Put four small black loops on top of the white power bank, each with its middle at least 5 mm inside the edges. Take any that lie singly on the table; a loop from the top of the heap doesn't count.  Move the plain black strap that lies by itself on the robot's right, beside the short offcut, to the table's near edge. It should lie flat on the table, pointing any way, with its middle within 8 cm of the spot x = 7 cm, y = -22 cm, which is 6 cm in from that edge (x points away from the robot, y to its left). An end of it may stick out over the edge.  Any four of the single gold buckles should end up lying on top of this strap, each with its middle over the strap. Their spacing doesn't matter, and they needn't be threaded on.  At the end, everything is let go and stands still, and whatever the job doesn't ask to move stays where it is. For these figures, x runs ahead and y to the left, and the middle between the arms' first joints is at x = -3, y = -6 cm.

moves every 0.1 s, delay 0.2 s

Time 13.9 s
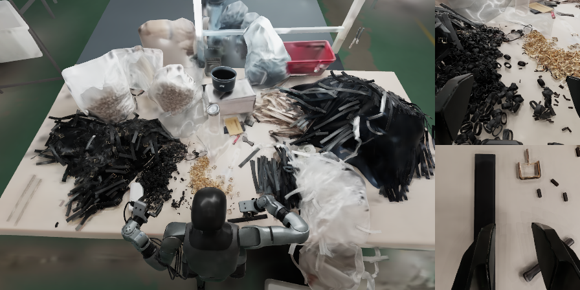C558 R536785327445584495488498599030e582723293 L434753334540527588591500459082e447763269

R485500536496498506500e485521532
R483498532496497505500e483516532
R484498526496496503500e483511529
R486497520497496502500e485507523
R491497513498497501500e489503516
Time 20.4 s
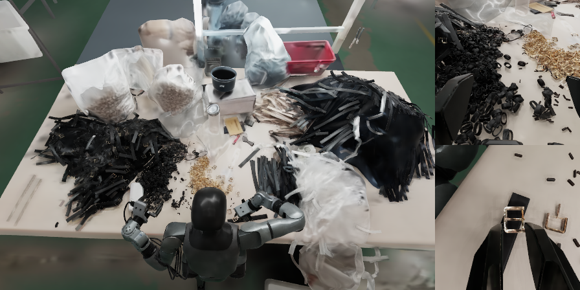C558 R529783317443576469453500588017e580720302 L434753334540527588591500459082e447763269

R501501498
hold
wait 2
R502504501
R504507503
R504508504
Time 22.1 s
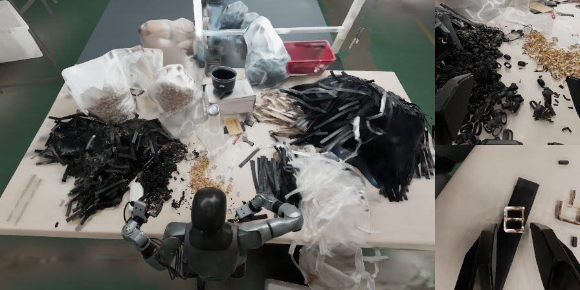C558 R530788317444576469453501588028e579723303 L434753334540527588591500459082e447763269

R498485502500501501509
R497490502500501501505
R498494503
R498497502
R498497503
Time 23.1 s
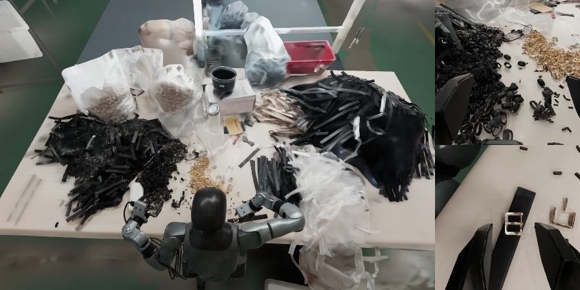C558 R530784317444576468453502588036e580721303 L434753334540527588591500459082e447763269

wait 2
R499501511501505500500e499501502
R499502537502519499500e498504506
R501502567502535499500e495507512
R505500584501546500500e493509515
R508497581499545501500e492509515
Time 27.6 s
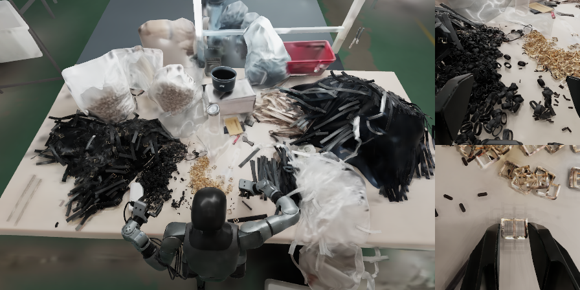C558 R534785351438578509518503598022e577725309 L434753334540527588591500459082e447763269

R498494504
R498495503
R498497502
R499498501
hold
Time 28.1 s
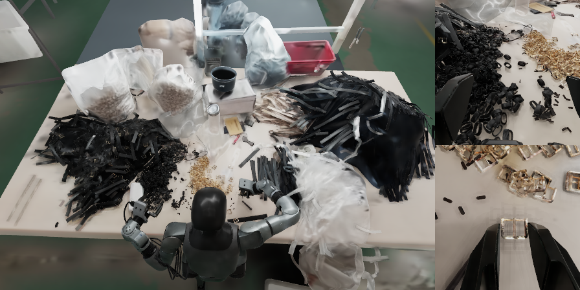C558 R534784352437577510518502598022e577724308 L434753334540527588591500459082e447763269

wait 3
R501501494500498500500e502500496
R504503477501491500500e506499487
R508504453502482500500e511495476
R509502433503472499500e513490469
R503498423502467500500e510487469
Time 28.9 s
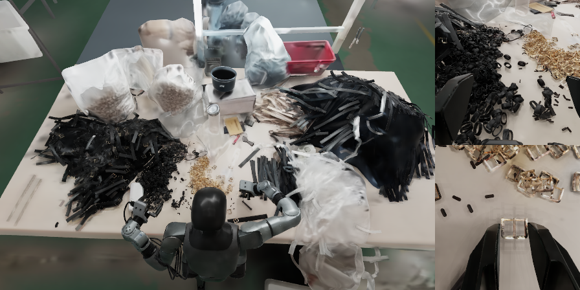C558 R536785345436576506511502599022e579723305 L434753334540527588591500459082e447763269

R502495426500467500500e507486474
R500495446499475501500e503489484
R498497472500486501500e501495493
R499500488499494500500
R501502493
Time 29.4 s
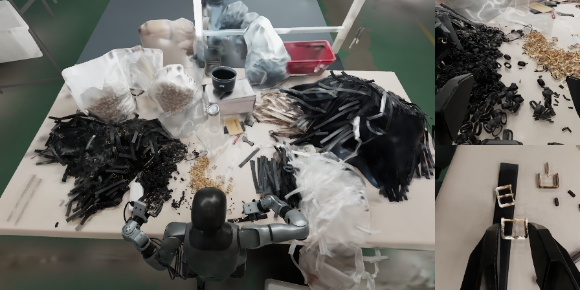C558 R537783319437576483474500596022e582719295 L434753334540526588591500459082e447763269

R501502495
R501503495
R501503495
R501503496
R501502497
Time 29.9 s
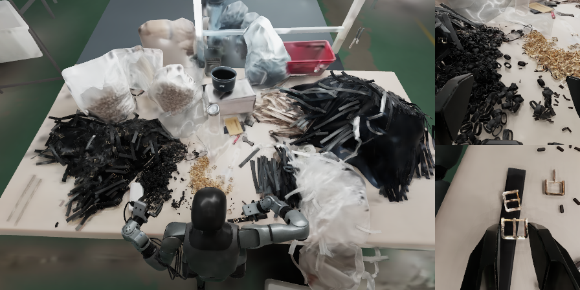C558 R537783319438576482472500596022e582718294 L434753334540526588591500459082e447763269

R501502497
R501501498
hold
hold
hold
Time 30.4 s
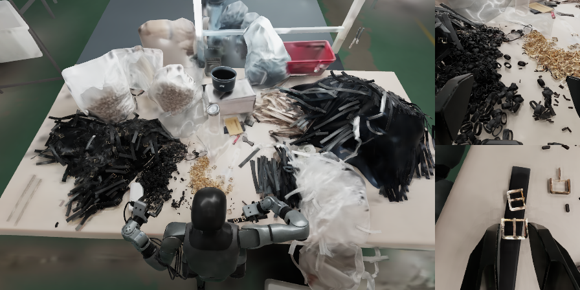C558 R537783318438576481472501596022e582718294 L434753334540526588591500459082e447763269

R498504500
R497508499
R498507500
R501508500
R501509501
R500508500
R500506500
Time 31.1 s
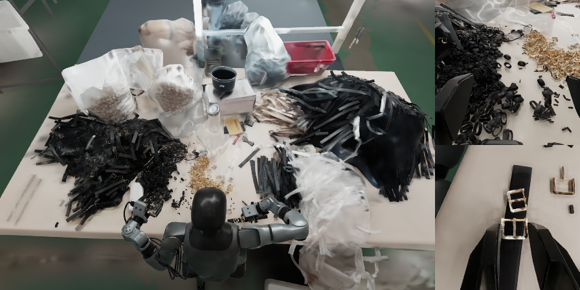C558 R536786317438576480472502596022e582721295 L434753334540526588591500459082e447763269

R500506500
R500505500501500500514
R500503500501500500511
R500495500500500500506
R500488501
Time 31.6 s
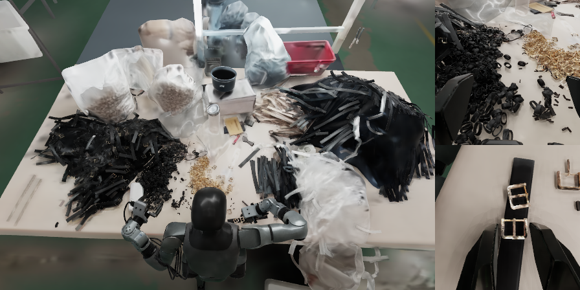C558 R536789317438576481472501596033e582722295 L434753334540526588591500459082e447763269

R499483501500500501507
R498481502501501501507
R498484502501501501505
R497490502
R498495502
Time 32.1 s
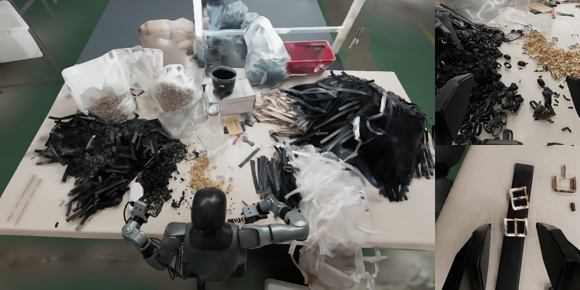C558 R537783317439577481472502596039e582719294 L434753334540526588591500459082e447763269

R499497503
R499498503
R499498502
R499498502
R499498502
R499499501
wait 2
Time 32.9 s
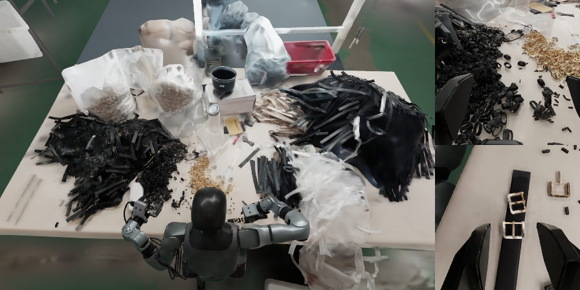C558 R537782317438576481472501596039e582718294 L434753334540526588591500459082e447763269

hold
R500501506500502500500e500502502
R498503520501507501500e499507507
R495506539502514502500e498514514
R492510555501521502500e495519522
R491511567500526502500e490521529
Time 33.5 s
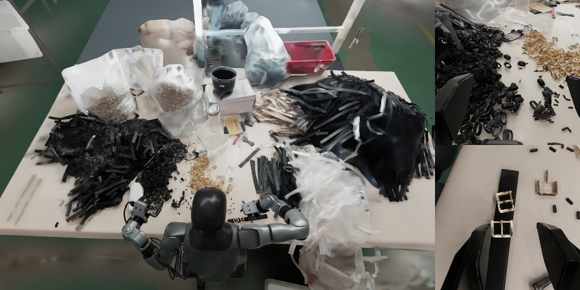C558 R535782324436576487478498598039e581720297 L434753334540526588591500459082e447763269

R490510572498528501500e485519535
R487508572496528500500e480515539
R486505568496526499500e475509540
R486502560495523498500e473504537
R488500549495519497500e474500532
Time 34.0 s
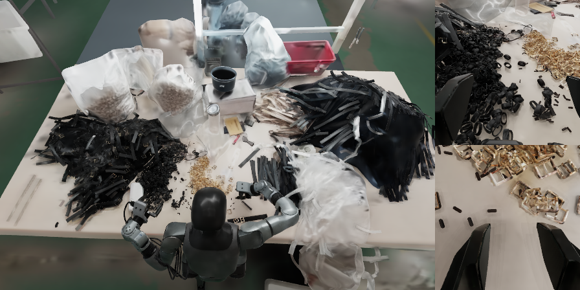C558 R527785355433574511515498599039e575727311 L434753334540526588591500459082e447763269

R490498538496515496500e477497525
R495498524498510497500e484497515
R499499512499505498500e492498507
R500499506
R498498504
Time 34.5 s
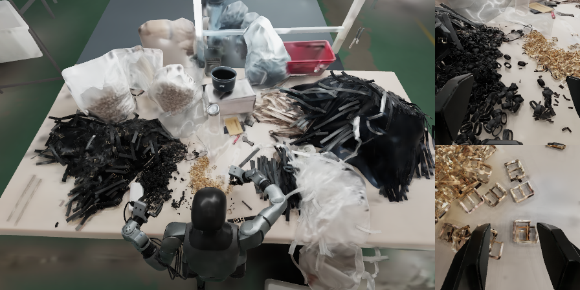C558 R523785369439577519533503594039e567727322 L434753334540526588591500459082e447763269

R498497503
R498497503
R497497503
R498498502
R499499501
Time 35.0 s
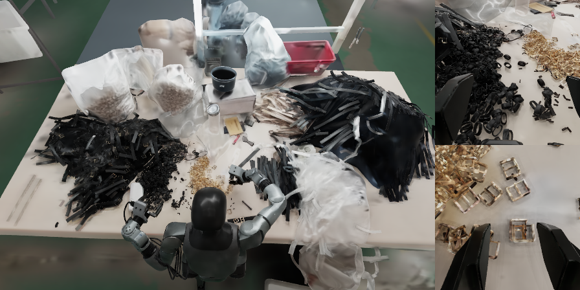C558 R523784370439577520534502594039e566727322 L434753334540526588591500459082e447763269

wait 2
R503503505
R505507508
R506507508
R505510503
R504512500
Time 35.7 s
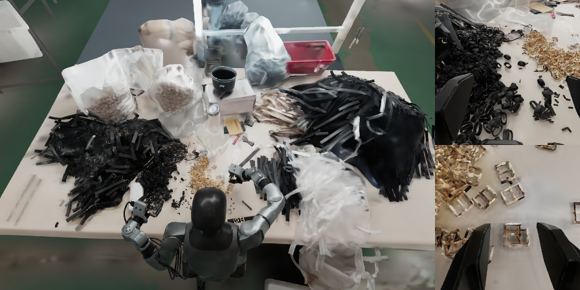C558 R523785373438576520533502594039e564728323 L434753334540526588591500459082e447763269

R502514499
R503514499
R503512499
R503510499
R502508498
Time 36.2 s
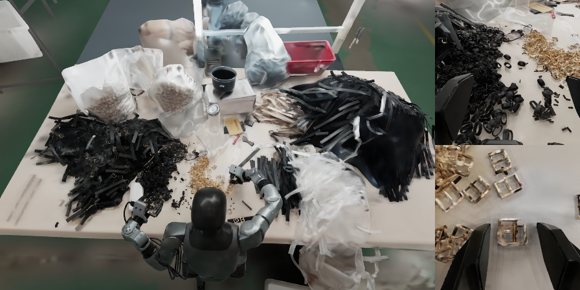C558 R523790373438576521533502594039e563731324 L434753334540526588591500459082e447763269

R503508497
R504508496498501498471
R503508495498501498471
R503508494497500498483
R503508494497500498494
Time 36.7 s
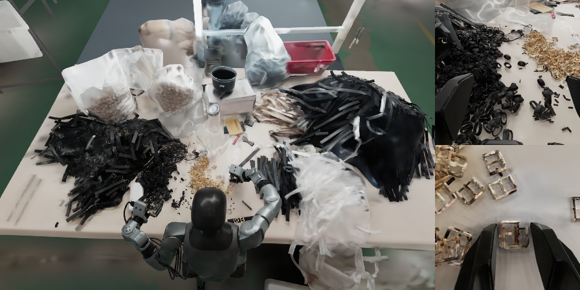C558 R523790374438575523534500594022e562732324 L434753334540526588591500459082e447763269

R503501494497500498494
R502495494497500499494
R503495496498500499504
R501490499
R500484502
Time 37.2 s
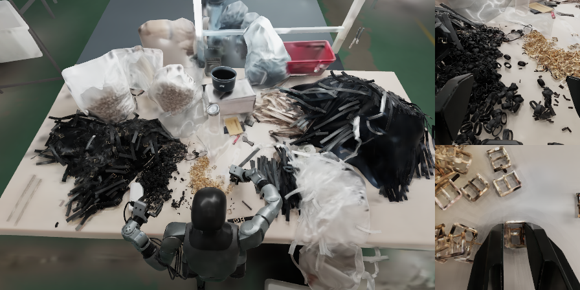C558 R524790372439577520533502594017e563730324 L434753334540526588591500459082e447763269

R499479503
R496475505502500502500
R497481505502500502500
R495486505503500503500
R496489506503501503500
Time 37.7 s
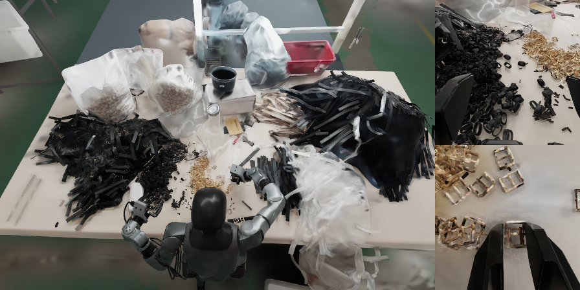C558 R525785371441579518533503594017e565728323 L434753334540526588591500459082e447763269

R497489507503501503500
R497490507503501502500
R497490508504501502500
R497492506503500502500
R498495503
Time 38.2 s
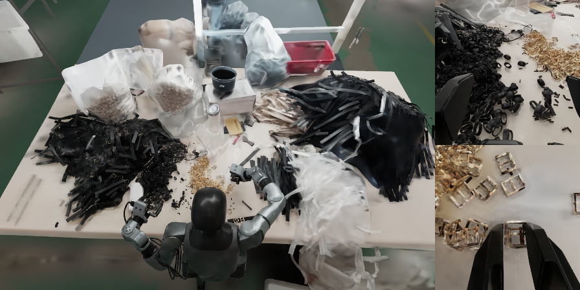C558 R525784372440578519533503594017e565727323 L434753334540526588591500459082e447763269

R499497502
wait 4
R501500499e502500499
R503501494501497501500e505502495
R507502486502493503500e511504490
R510504476503488503500e516506484
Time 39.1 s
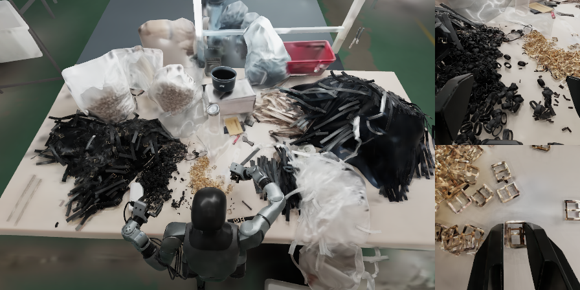C558 R525782372438576520533502594017e567727322 L434753334540526588591500459082e447763269

R513503468504484503500e519505480
R514502459504480503500e520504476
R516501451505476503500e520502473
R516501443504472501500e519500471
R519500438504470499500e518496470
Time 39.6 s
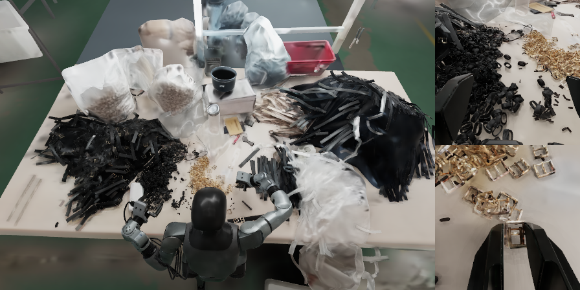C558 R532784357431572509512500599017e573728313 L434753334540526588591500459082e447763269

R520499436502469498500e515493471
R521498437501470497500e512491474
R521498439499471496500e510490477
R518498445498474496500e507490481
R515498457498479497500e505492486
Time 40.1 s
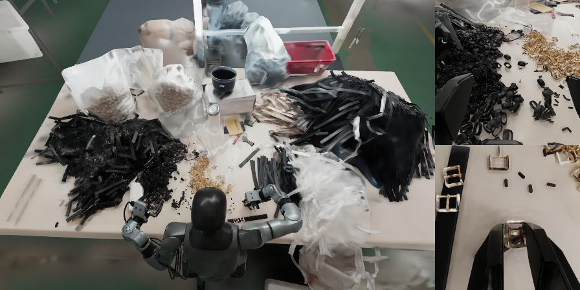C558 R542784331436575482471498596017e580726302 L434753334540526588591500459082e447763269

R510499470498486498500e503494491
R505501483499493499500e501497495
R502502490498498499500
R501503493
R501502494
